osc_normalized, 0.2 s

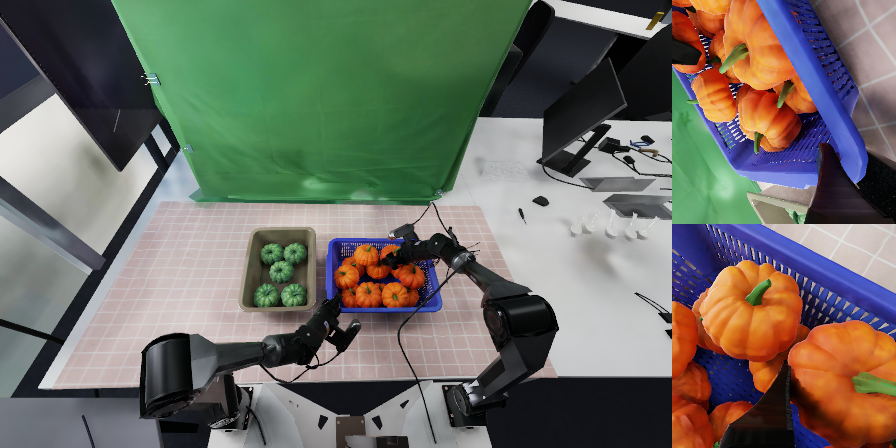R 402 -162 89, 39 38 -84, 56 -82 -11, 78. L 225 43 92, 66 -28 -70, -52 50 -69, 18. Camera -68 57 852, 62 -3 -78, -1 -100 3

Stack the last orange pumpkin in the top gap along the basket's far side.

[0.003, 0.001, -0.001, 0.000, 0.000, 0.000, -0.86, 0.000, 0.000, 0.000, 0.000, 0.000, 0.000, 0.73]
